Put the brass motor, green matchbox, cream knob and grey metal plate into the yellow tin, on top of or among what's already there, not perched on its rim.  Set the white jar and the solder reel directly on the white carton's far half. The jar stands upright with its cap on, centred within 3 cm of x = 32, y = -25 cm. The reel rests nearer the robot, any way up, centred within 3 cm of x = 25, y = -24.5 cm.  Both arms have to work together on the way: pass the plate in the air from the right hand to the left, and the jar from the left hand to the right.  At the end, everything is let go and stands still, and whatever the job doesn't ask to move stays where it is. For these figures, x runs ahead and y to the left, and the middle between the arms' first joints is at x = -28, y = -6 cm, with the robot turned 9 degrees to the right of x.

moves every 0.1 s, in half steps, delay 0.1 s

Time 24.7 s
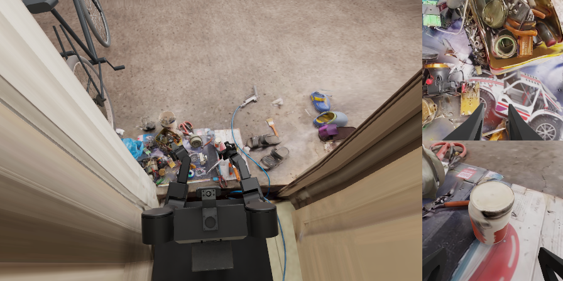C560 R520847433452545575584500554089e569803328 L440833413468582547581499558024e443806318

L452558493498498500500e465500490
L456550493498500498500e463500491
L452538493498500506500
L466536492
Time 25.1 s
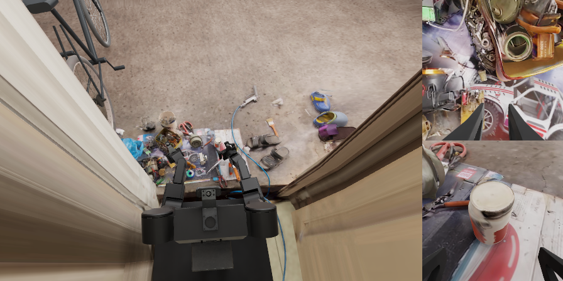C560 R520847433452545575584500554089e569803328 L434840414469582549582497558024e440806317

L477532490
L473526490496500500500
L472524492
L465522492
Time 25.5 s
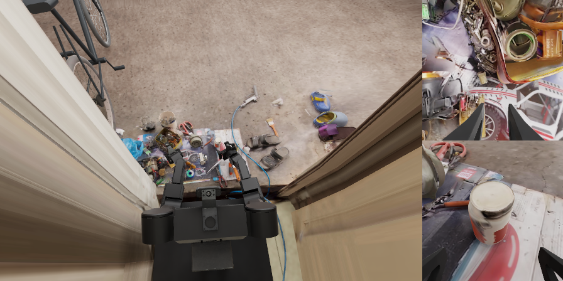C560 R520847433452545575584500554089e569803328 L434843414471582549583496556024e439806317

L465524492498498502500
L466522494
L469518490
L473514490e476498496
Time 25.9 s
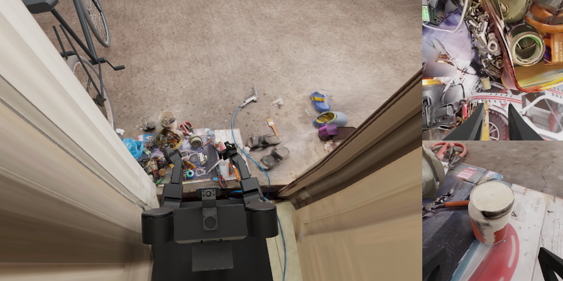C560 R520847433452545575584500554089e569803328 L432845415471582549583496556024e438806316

L477510490e478498496
L474506494
L482506495
L484506495
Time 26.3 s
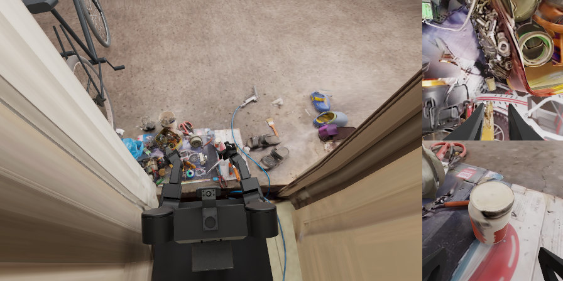C560 R520847433452545575584500554089e569803328 L430846414471582549582495557024e436805316

L484506493
L484506493
L486506495
L488506495
L488506495
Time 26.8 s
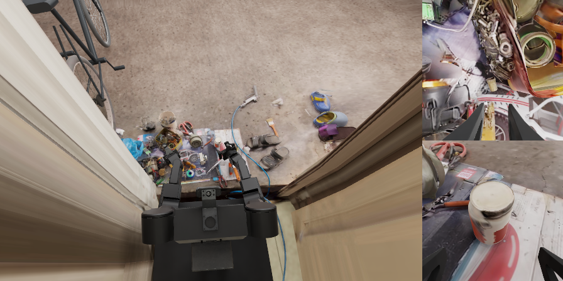C560 R520847433452545575584500554089e569803328 L430846414470582549582496557024e436805316

L488504495
L488504495
L490504495
L492504495
L492504495
L494504496
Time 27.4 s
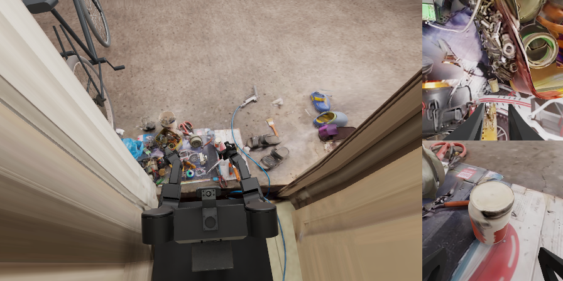C560 R520847433452545575584500554089e569803328 L429846414470582548582496557024e435805316

L496504496
L500504498
L500504498
hold
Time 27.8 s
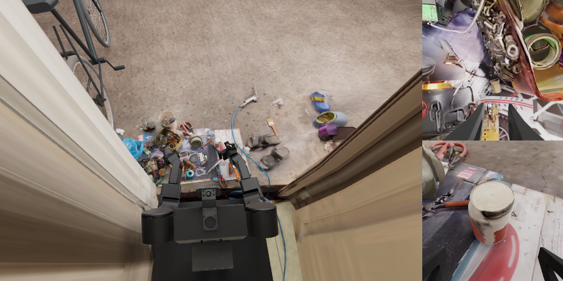C560 R520847433452545575584500554089e569803328 L429847414470582548582497557024e435805316

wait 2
L498508502
L494514506
L491522511
L489522515
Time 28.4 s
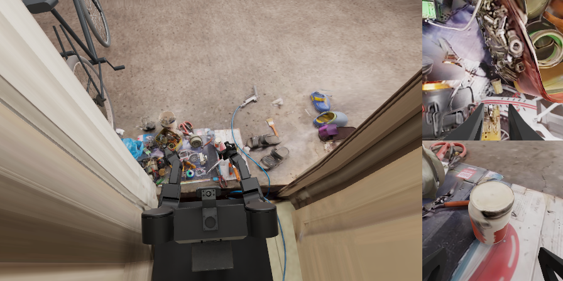C560 R520847433452545575584500554089e569803328 L428850414469582548583498556024e435805317

L491508515
L491504517
L493504520
L493506518
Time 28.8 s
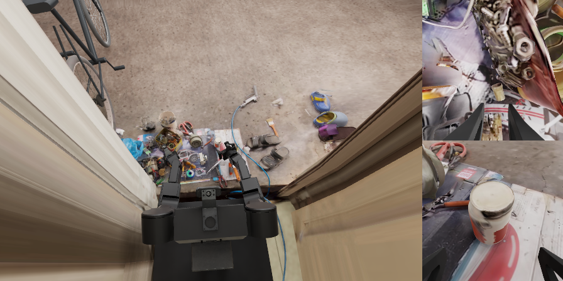C560 R520847433452545575584500554089e569803328 L426853415469582547583499556024e435804318

L497504514
L499506512
L501504512
L501502512
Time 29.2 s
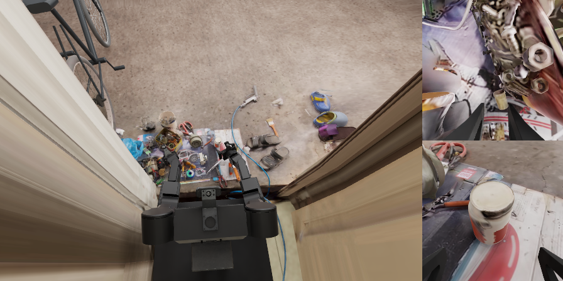C560 R520847433452545575584500554089e569803328 L425856416469582547583499556024e435804320

L501502510
L503502508
L504500506
L504500504
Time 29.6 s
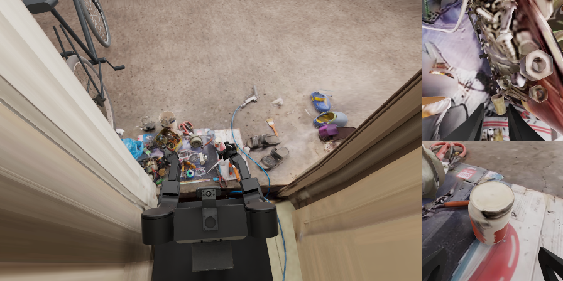C560 R520847433452545575584500554089e569803328 L425856417469582548583499556024e435803320

L504500504
L504500504
L504500504
L504500504
L504500504
L504498502
L504498502
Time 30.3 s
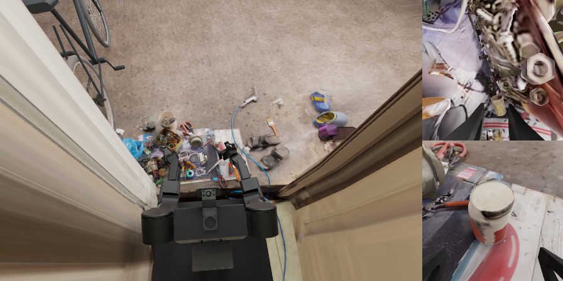C560 R520847433452545575584500554089e569803328 L425856417469582548582498557024e435803321

L502500504
L502502506
L500504506500500498496
L500504506
L502502504500500498476
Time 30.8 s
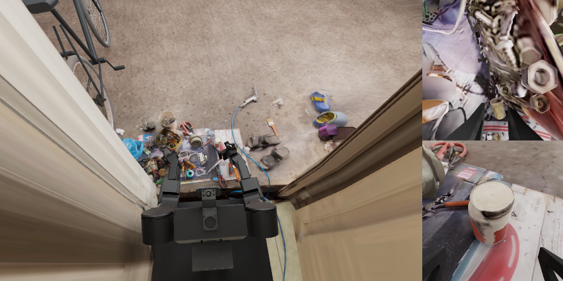C560 R520847433452545575584500554089e569803328 L425857418469582548582498557021e435803321

L506500502500500498478
L508500503500500498490
L508500503500500498490
L506500500500500498490
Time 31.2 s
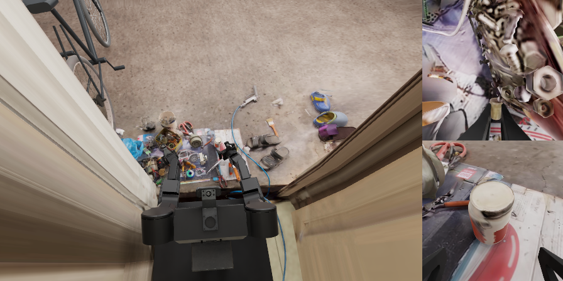C560 R520847433452545575584500554089e569803328 L425857418469582548582498557010e435803321

L506500502
L506500502
L506500500
L506500500
L506500502
L506500500
L506500500
L506500502
L506500502
L506500500
L506500500
L506500502
L506500500
L506500500
L506500502
L506500500
L506500500
L506500500
L506500500
L506500500
L504500502
L508490497
L511482491
L517458481
L522440475
L525416490508506503490
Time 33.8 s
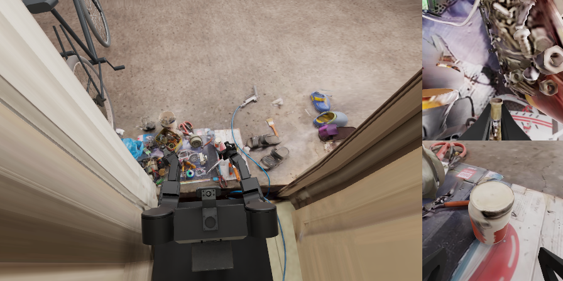C560 R520847433452545575584500554089e569803328 L427853413470585544581498559010e435804319

L518398503510504505490
L504386522513504509490
L498384534513504509490
L492410558513502509490
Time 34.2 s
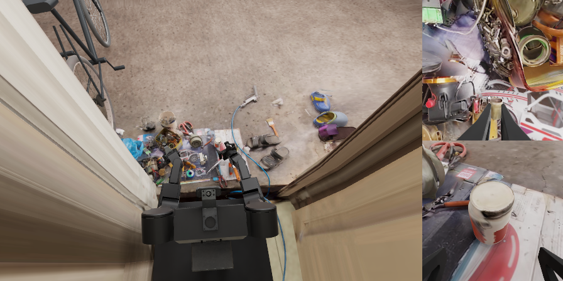C560 R520847433452545575584500554089e569803328 L430838413469584546582498557010e434804319

L492428580515502509490
L496458558508502507490
L501494550502502506490
L502510560502502506490
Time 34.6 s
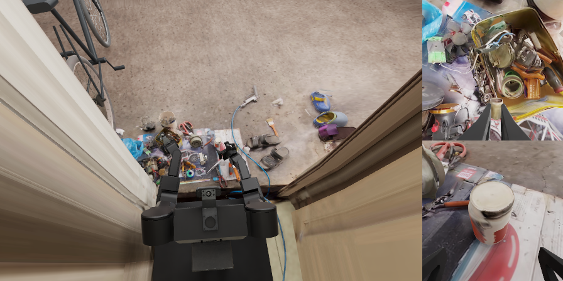C560 R520847433452545575584500554089e569803328 L426827426464577553582498557010e434798329

L507510573
L513498571502502500490
L508502555
L509512537498502500490
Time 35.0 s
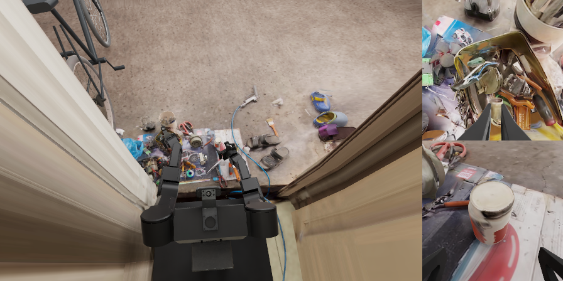C560 R520847433452545575584500554089e569803328 L425828439463575554582499557010e435792338

L510510531
L514502529500502500490
L514496525
L517496521
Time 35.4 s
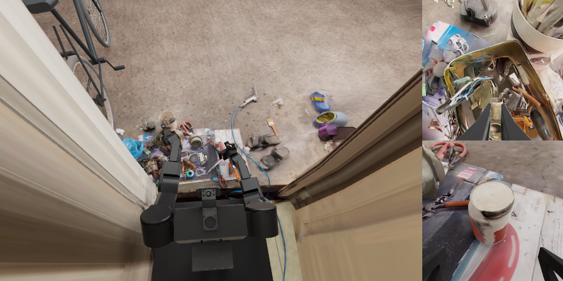C560 R520847433452545575584500554089e569803328 L424830444462575554582501557010e436788343

L515498519
L515496521502502500490
L517494521
L519496521
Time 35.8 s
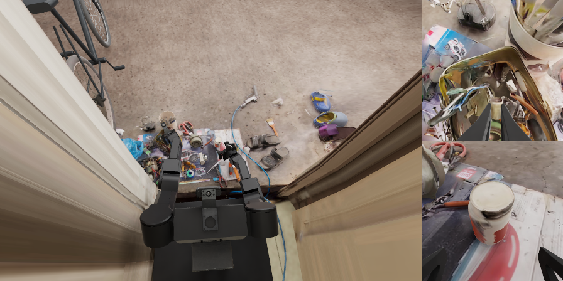C560 R520847433452545575584500554089e569803328 L424830446461574554582501557010e437785346

L517496515
L515494511
L516494507
L518492507
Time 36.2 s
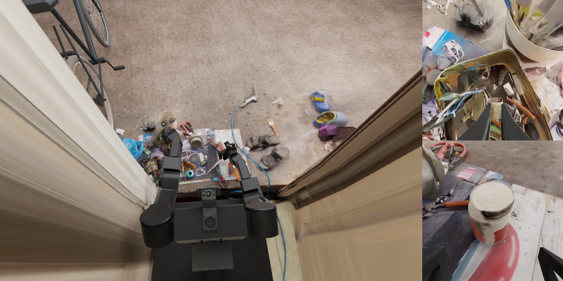C560 R520847433452545575584500554089e569803328 L424831447461575554582501557010e437783348

L518490507
L515490509
L517490509
L518490507
L518490507
L515490509
L517490509
L518490507
L518490507
L515490509
L515490509
L518490507
L518490507
L515490509
L517490509
L518490507
L518490507
L517490509
L515490509
L517490509
L518490507
L518490507
L515494513506508500490
L513498517510514501490
L503508518512522503490
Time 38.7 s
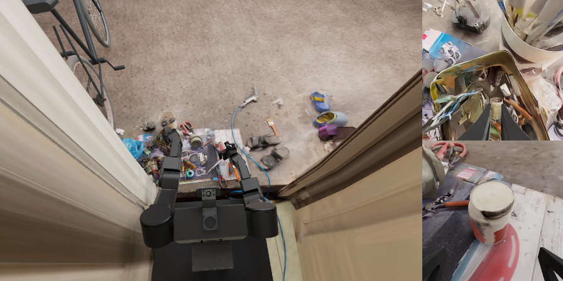C560 R520847433452545575584500554089e569803328 L426830450464573558585499553010e437784347

L491518515514526507490
L469526510511524509490
L461528509511524511490
L469526508509520511490
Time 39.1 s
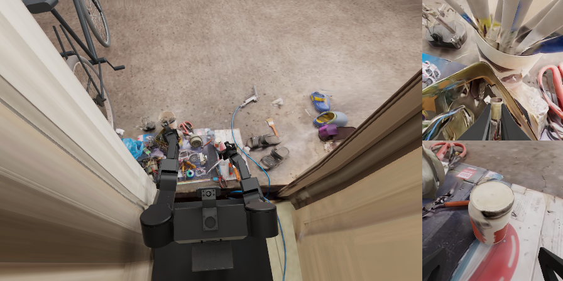C560 R520847433452545575584500554089e569803328 L425833455475564573594497535010e433784346

L480528505506516506490
L486524505500508504490
L481516507
L485506511
